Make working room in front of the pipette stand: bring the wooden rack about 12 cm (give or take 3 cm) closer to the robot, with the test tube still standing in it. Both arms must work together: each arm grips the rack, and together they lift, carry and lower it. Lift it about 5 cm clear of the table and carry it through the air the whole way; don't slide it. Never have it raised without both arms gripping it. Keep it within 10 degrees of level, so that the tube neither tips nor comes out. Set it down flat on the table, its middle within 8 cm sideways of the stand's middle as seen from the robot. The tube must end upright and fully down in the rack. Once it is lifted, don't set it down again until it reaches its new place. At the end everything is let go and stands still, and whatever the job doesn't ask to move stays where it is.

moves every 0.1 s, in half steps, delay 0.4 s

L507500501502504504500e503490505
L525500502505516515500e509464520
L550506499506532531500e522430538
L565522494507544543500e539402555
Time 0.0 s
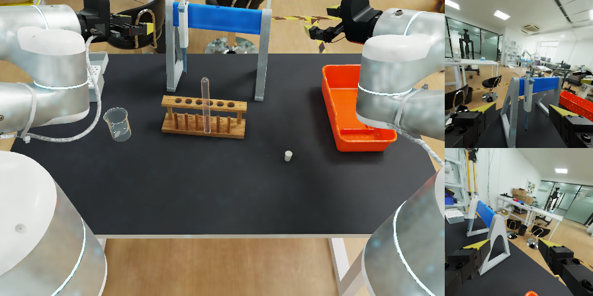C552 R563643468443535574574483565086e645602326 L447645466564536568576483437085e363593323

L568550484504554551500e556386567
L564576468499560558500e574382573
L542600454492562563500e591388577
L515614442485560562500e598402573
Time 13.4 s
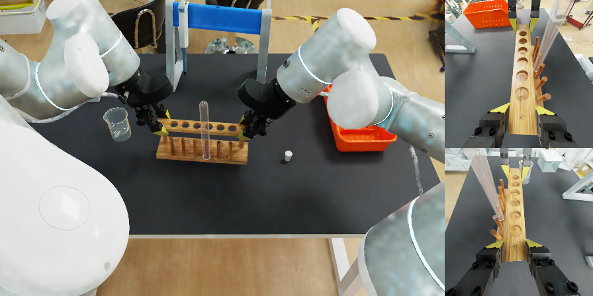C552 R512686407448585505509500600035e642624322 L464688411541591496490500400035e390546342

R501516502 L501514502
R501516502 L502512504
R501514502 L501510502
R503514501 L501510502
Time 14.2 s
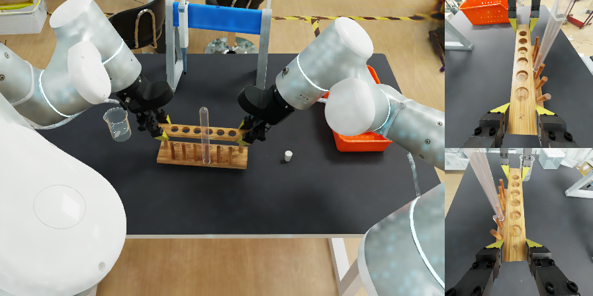C552 R512691407447585505509500600035e642626321 L464693411541591496490500400035e390549344

R503514501 L503510501
R501514502 L501510502
R501514502 L502510504
R503512501 L502508504
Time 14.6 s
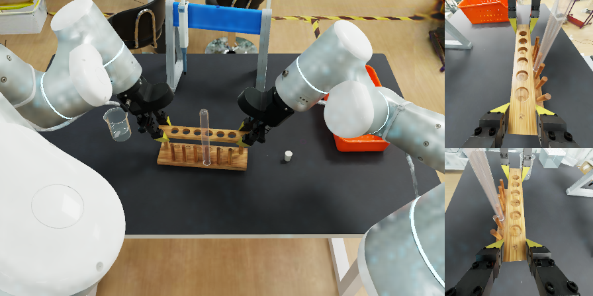C552 R512692407447585505509500600035e642627321 L464694411541591496490500400035e390550345

R503508501 L503506501
R501506502 L501502502
R501506502
R501506502
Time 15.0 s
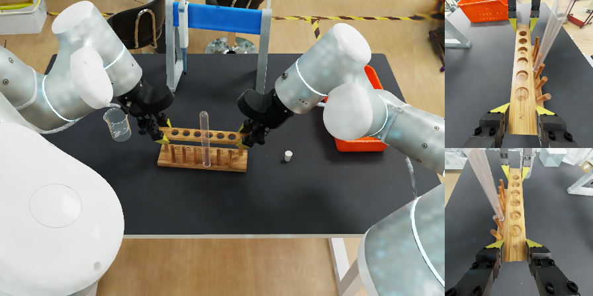C552 R512694407447585505509500600035e641628321 L464696411541591496490500400035e390551346

R501504502
R503504501
hold
R502502499500500500526 L503500501502500499526
R500502500500500500526 L501500502502500499526
R500502500500500500521 L501502497500500500521
R501498502500500500505 L500502496
L500502496
L498502496
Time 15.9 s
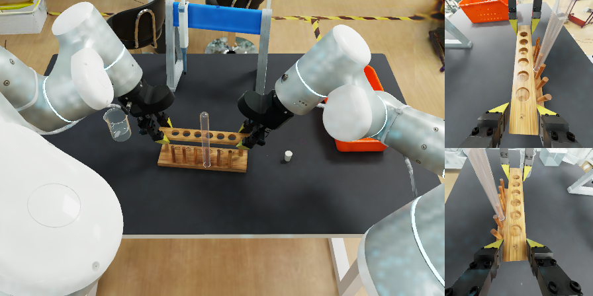C552 R512695407447585505509500600048e641628321 L464696412542591497490501400047e390552346

hold
R504488500 L497488499
R507476501 L496476500
R507468501502500499505 L495468503500500500505
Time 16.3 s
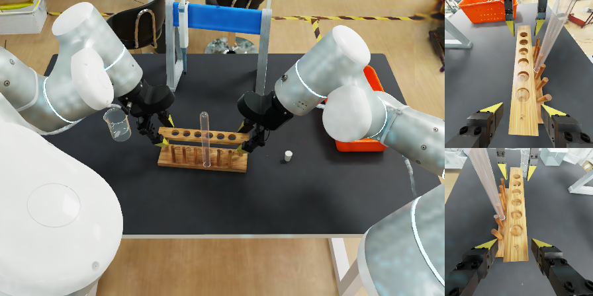C552 R512695407448585505509500600060e641628321 L464696412542591497490501400059e390552346

R506468499502500499505 L495468504500500500505
R503480496 L497478504
R505480497500500500511 L497478504502500499511
R507476497500500500511 L497474499499500498511
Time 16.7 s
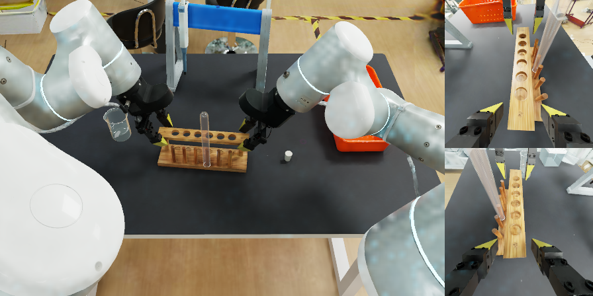C552 R513692407448585505509500600061e642626321 L463694411541591497490501400061e390550345

R508468498501502502515 L495468503500500500515
R505468497500500500511 L494466505502500499510
R504480498500500500505 L497478504502500499505
R503478501 L497478504
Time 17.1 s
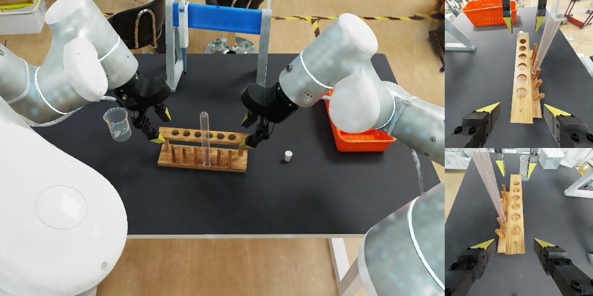C552 R515688407448585505509500600072e643624320 L462690411542591496490501400071e389547342

R505474497 L496472502
R505480497 L497478504
R502492499 L499490503
hold
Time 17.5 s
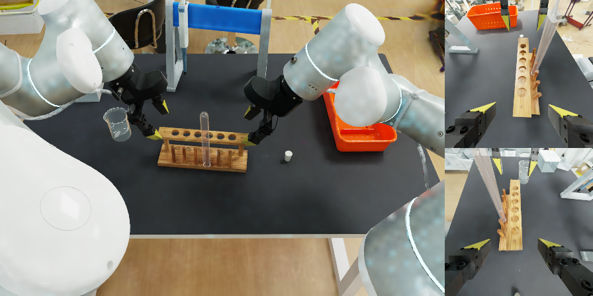C552 R516683407448585505509500600084e644621320 L461685411542591497491501400083e389544339

hold
hold
hold
hold
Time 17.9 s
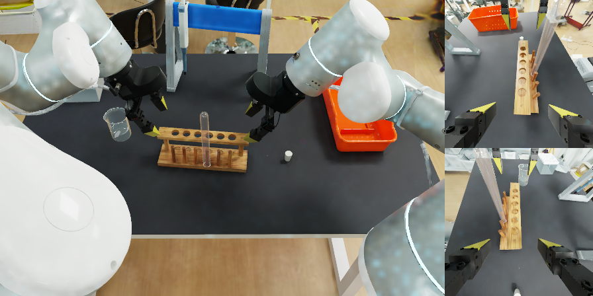C552 R517681407448585505509500600084e645620319 L461682412542591497491501400083e389542337

hold
hold
hold
hold
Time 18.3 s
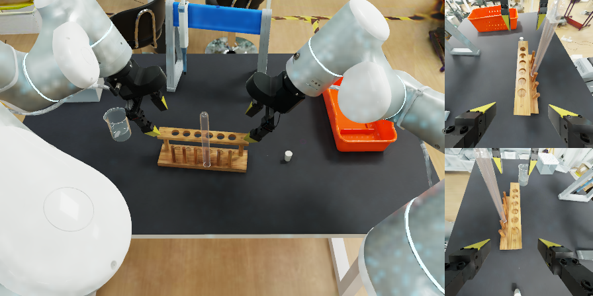C552 R517681407448585505509500600084e645620319 L461682412542591497490501400083e389542337

hold
hold
hold
hold
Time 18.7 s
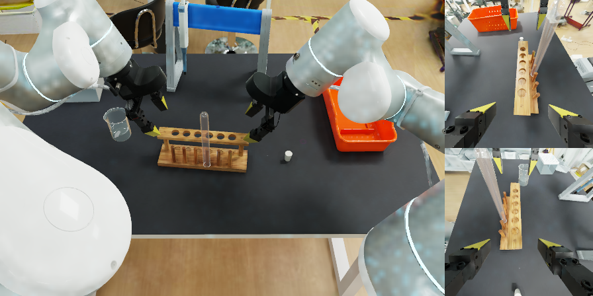C552 R517680407448585505509500600084e645620319 L461682412542591497490501400083e389542337

hold
hold
hold
hold
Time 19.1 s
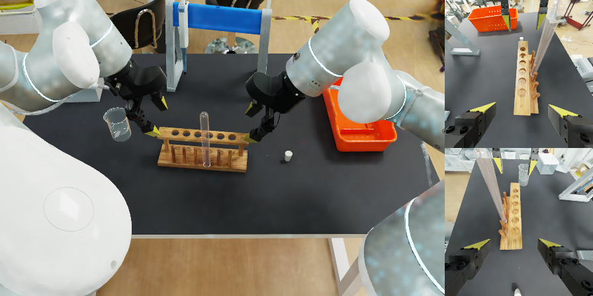C552 R517680407448585505509500600084e645620319 L461682412542591497490501400083e389542337

done
